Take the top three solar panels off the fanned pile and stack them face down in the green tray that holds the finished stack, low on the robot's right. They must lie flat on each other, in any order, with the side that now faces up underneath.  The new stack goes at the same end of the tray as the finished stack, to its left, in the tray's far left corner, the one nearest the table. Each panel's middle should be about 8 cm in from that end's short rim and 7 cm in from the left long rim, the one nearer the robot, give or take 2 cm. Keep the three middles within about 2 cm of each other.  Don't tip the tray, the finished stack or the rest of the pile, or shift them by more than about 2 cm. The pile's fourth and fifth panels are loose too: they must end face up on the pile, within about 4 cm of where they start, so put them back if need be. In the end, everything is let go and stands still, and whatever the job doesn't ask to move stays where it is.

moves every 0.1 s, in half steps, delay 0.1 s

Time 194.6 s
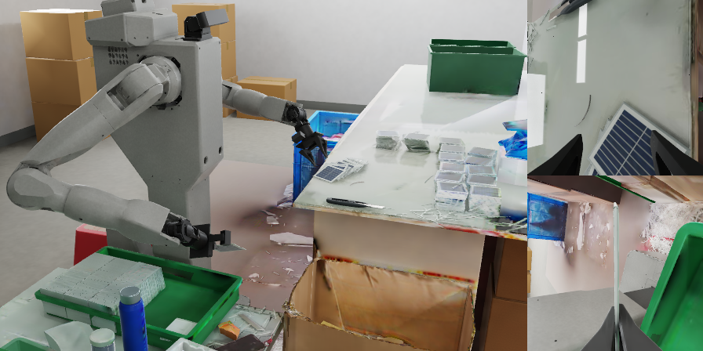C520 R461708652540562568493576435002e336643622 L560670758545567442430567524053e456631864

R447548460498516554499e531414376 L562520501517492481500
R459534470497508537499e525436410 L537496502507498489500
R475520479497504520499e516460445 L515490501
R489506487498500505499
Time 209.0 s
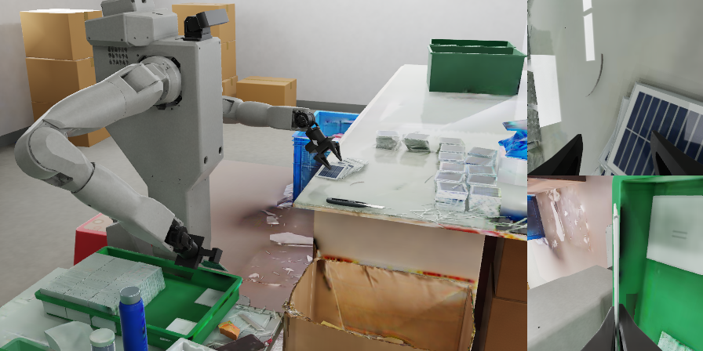C520 R451716646527572564473570434002e364605576 L571674762552568448434570527053e455646854

R503586508e463608562 L502524499
R510570505e479584548 L501522504
R513552502 L499520503
R513530500 L492514507
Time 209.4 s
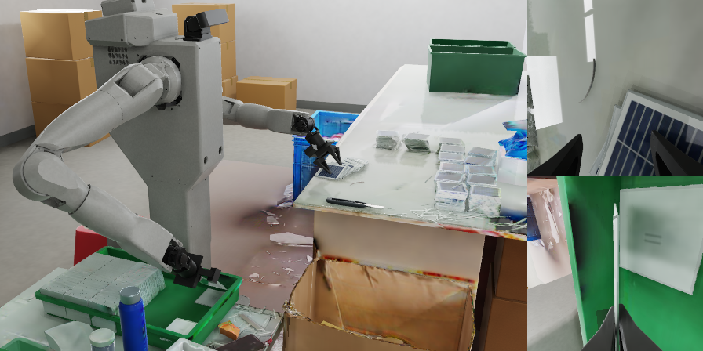C520 R450733648528571565471570435002e357622586 L571677761553567448435571527053e454647853

R509518497 L486514516
R506510500 L475514524
R504504501 L470516530
R501502504503498501526 L467516531
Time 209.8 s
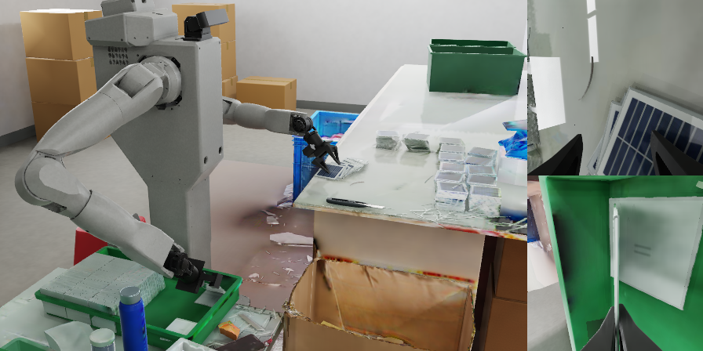C520 R451735646528571564472570434002e357625588 L568677764553566447436572527053e450646854

R501500502503498501526 L467516531
R504500501500500500540 L469516526
R502500499500500500534 L472516523
R501500502500500500540e506494494 L480504516
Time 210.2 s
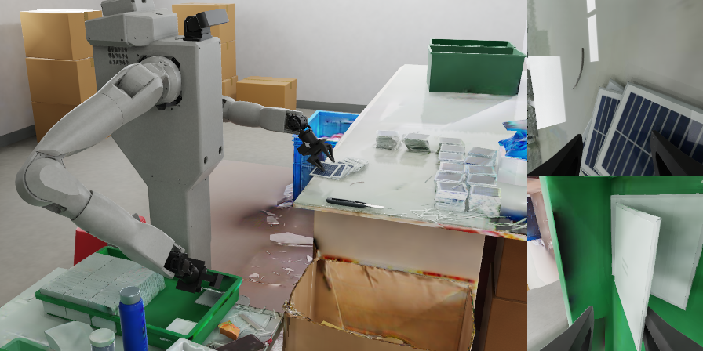C520 R451735647527571565472571435044e357626588 L564677768553566447437573527053e444644856

R500500500500500500539 L489492510
R501500497500500500525 L478470516502500487500
R501500496500500500509 L468452524502500470500
R495502491 L450470539502502463500
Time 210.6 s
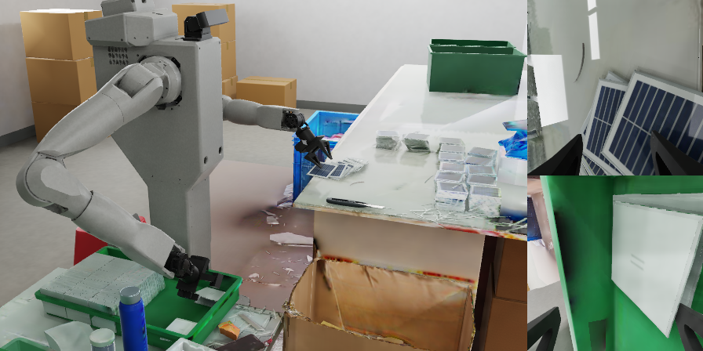C520 R452735647528571565472571435089e358626587 L563672772558564449441576528053e438643857

R490504484 L437502550500502466500
R487506475 L438514565500500466500e343526438
R485506471 L441512571500498466500e344536416
R482504473 L445502571499500458500e347538400
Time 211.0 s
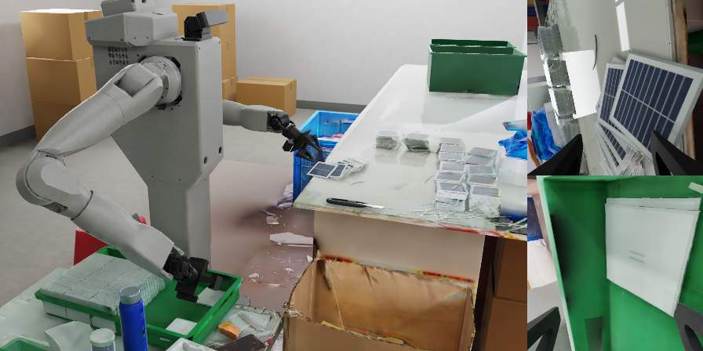C520 R450735644528570566472572436089e358623586 L554670780570548447462588529053e416643851

R481500471 L440498581499500451500e346532392
R483480476 L445520565500500466500e377536396
R484464480 L456538548501498480500e409542401
R488442491498500501488 L478542527501498491500e448550410
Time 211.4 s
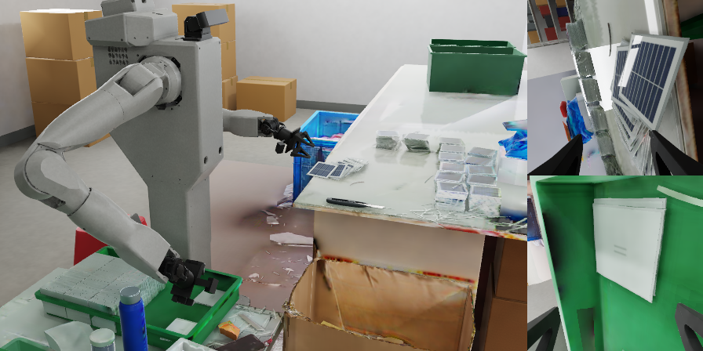C520 R448732638528570565472571435089e360616581 L548670788577534446480593530053e401649839

R491428499498498501488 L498536507e482552426
R489424510499496503480 L520516491
R490426514499498503487 L527506482
R491456512501498502494 L519498489e515526477
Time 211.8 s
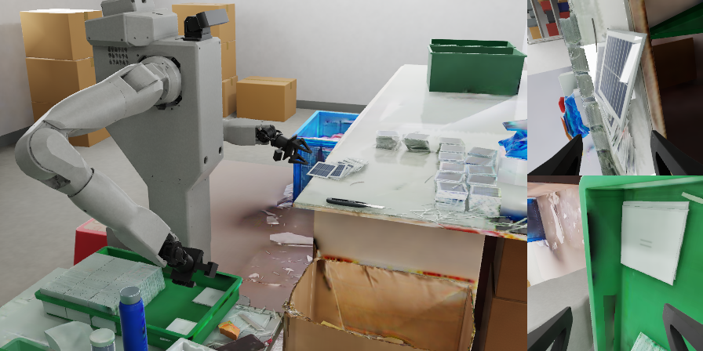C520 R449719639529570565472571435066e365602575 L548675788579533448480594529053e397656828

R489482506e521468486 L508498499e505518479
R494500500
R494502502 L498506505
L497506503
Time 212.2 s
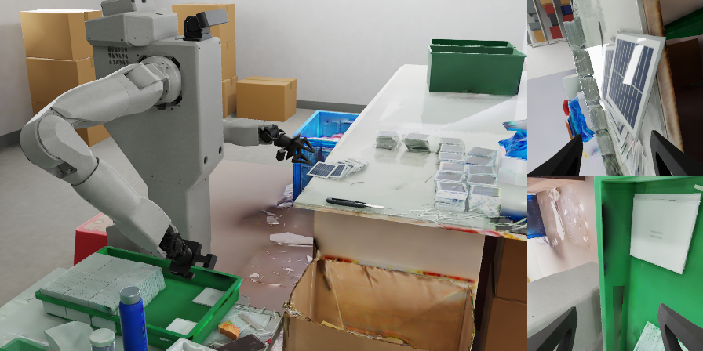C520 R447715640527571565473571435063e370594571 L551674786578532447482594529053e399659827

L497504503
L499504503
hold
hold
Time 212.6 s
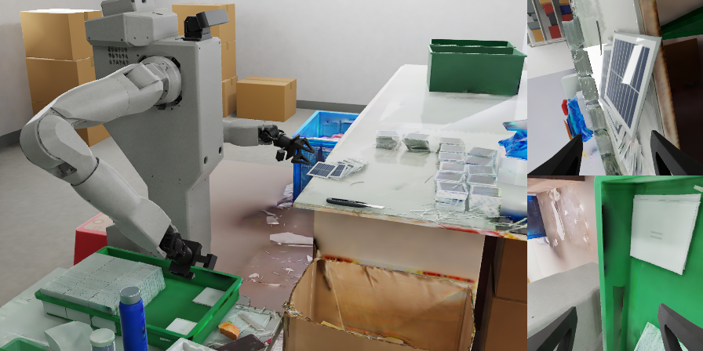C520 R448715639527571565473571435063e370594571 L550675786578532447482594529053e399659826

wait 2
R518482515499492481500 L510504498496500495500
R534464530500484460500 L522510496495500491500
R542454540501480451500 L527512492496500495500
R542456538502480452500 L527506482e525532470
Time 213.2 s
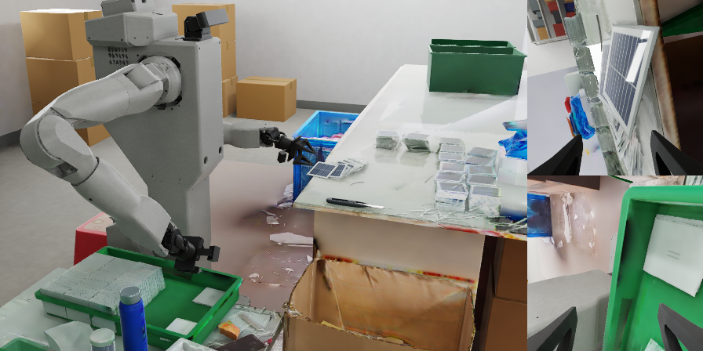C520 R453711643535565568491574434063e370595571 L553676787580529447484595528053e401661825

R541456536502480452496 L529498479e528532471
R545456537501482451500 L530494476
R544454539501482451500 L523498481
R544454539501482451500 L516500490
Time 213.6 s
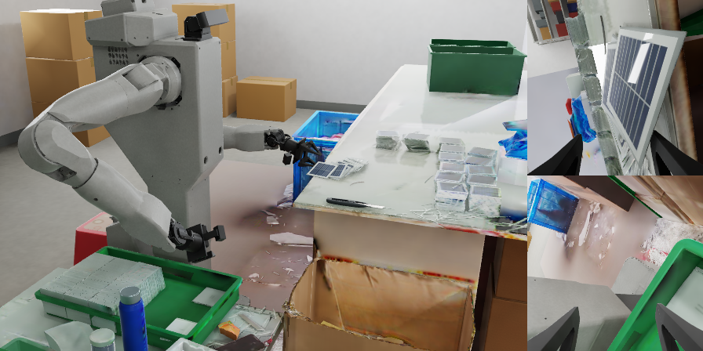C520 R462701651546548575531570436059e367600573 L558676783580527446485595526053e405666821

R546454539501482451500 L508496497499500496460
R548454538503482450500 L503492497495502493460
R550452537503482450500 L501488497492502490461
R551454535501482451500 L500486500492502490481
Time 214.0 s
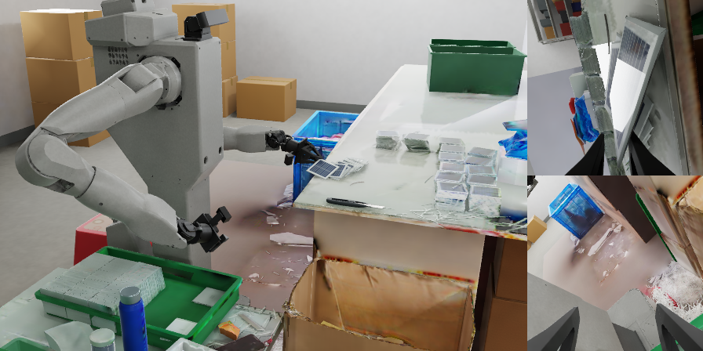C520 R469693658548533582559557443059e363610578 L559675782580524445488596525011e406667820

R548454533501482451495 L498486501492502490500
R549452535503482450494 L498486501492502490500
R549454535503482450495 L495480504495502491500
R551454535501482449500 L491476505495502493498
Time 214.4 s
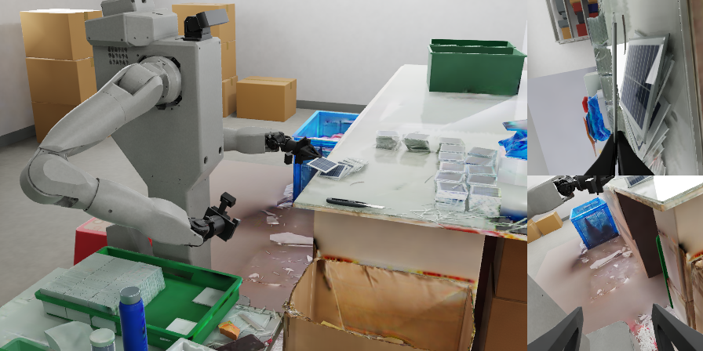C520 R477683666544515589583532454053e363625584 L559672782581515443495598520002e405667819

R551452535501482449500 L483472512496500495498e482498492
R549450535503482450500 L475470513497500497498e475494490
R533470520502492470500 L481480507
R517488506500500489500 L491494499
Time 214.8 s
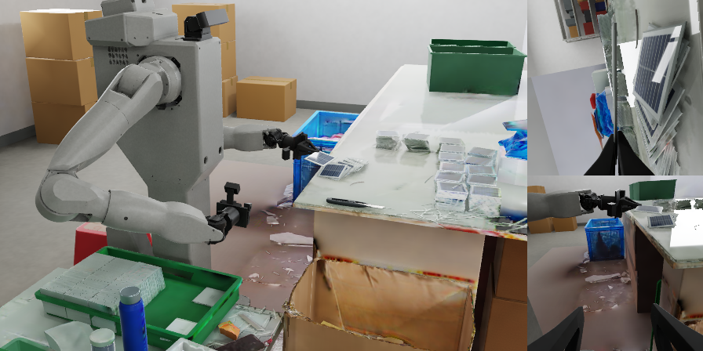C520 R486674672535501594594502465052e368639590 L556668785581512443498598519002e403666818

hold
R497506499 L501498496
R497504499 L501498496
R497504499
R497504499
R498504501
hold
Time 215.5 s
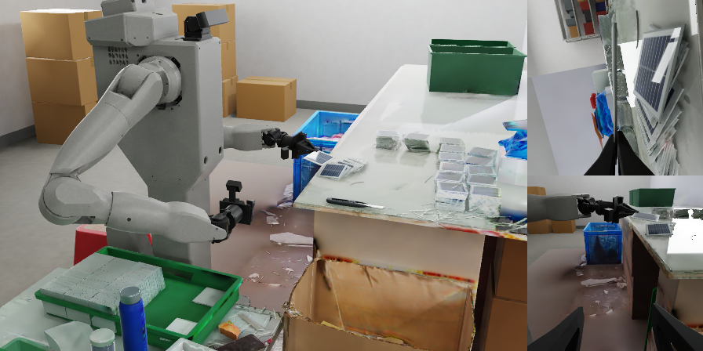C520 R487674673535500594594500465052e369641592 L555667786581512443498598518002e402666818

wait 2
L472506457492512524498
L443512414484524549498
L425508387481532554498
L426510395483530553498
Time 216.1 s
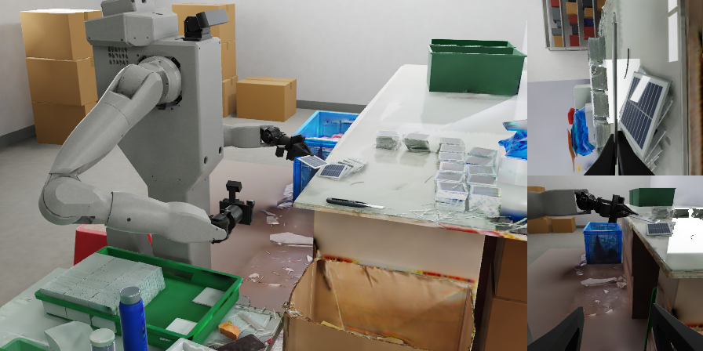C520 R487674673535500594594500465052e369641592 L545670770568526431473596509002e402663822

R500500500 L430504402486528554498
L430498400484528557498
L430494396484530555498e551492541
L433496399484530555498e559504528
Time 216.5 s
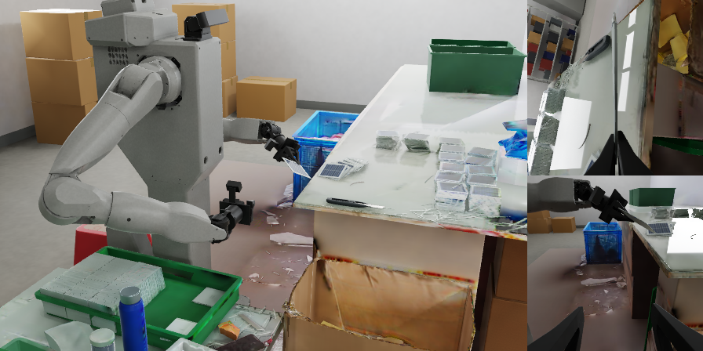C520 R487674673535500594594500465052e369641592 L530671750538538416437577507002e408660831

L438504399483528553498
R500498500 L436514400483528553498
L435524402484528555498
L442530404484526555498
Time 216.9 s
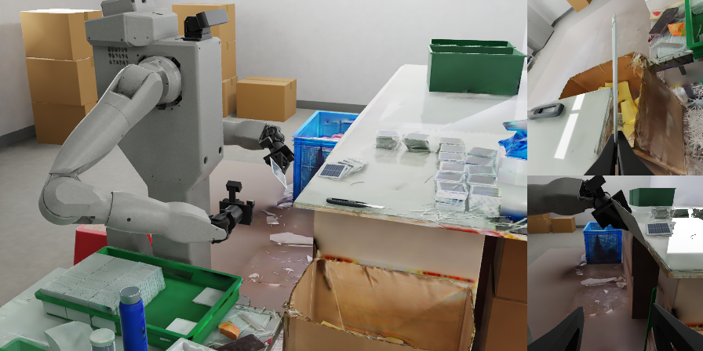C520 R487674673535500594594500465052e369641592 L517672730508535407415551512002e417662833

L441522402484526555498
R499500498501498502500 L441512402484526555498
R505500515 L443508402482526556498
R514498533 L443508397480526556498e536546429
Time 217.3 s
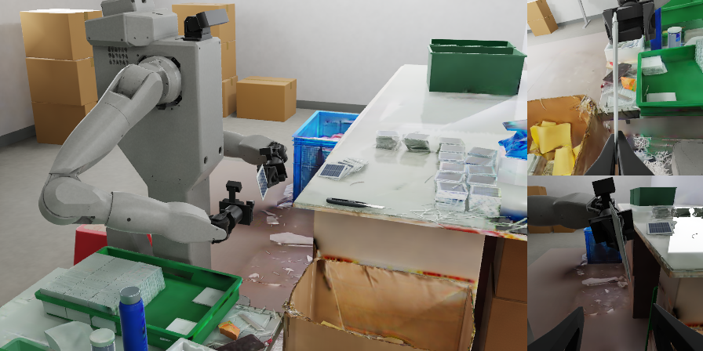C520 R486674673534501594594501466052e369642592 L502677711476521405405516527002e427669827

R520496544499500498495 L470506436488514532498e522528456
R523490551501500497495 L499502481498502507498
R522490548501500497477 L510498505
R521492541501500497480 L502504506
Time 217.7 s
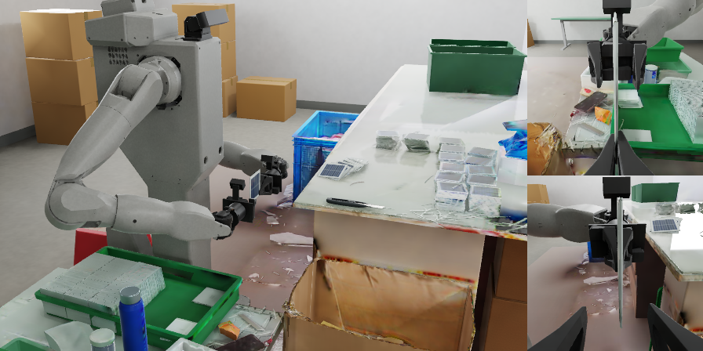C520 R489675682534502594594501466036e371647596 L497677699466507406406499534002e431675818

R518492527501500497465 L497504503
R512492517501500497476 L496504501
R506494506501500497489
R503496503
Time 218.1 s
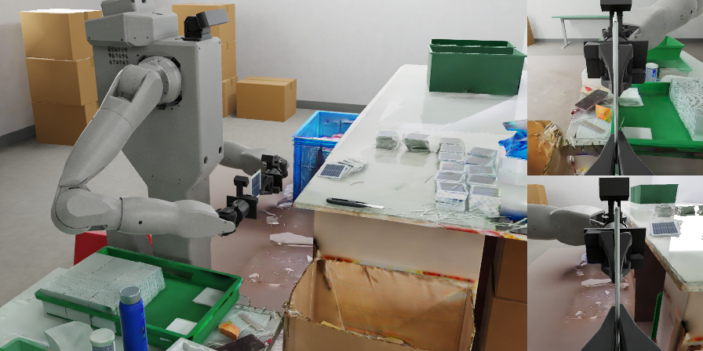C520 R491675686534501594594501466002e373651598 L497677700465507406406499535002e431674819

R503496503
R503496503
R501496504
R501494504
R501496504
R501496502
R501496502
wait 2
L501500502500502500540
L501500504500502500540
R484508468500504511499 L514490538498500501540
R467522433497510522499 L528480571498500501522
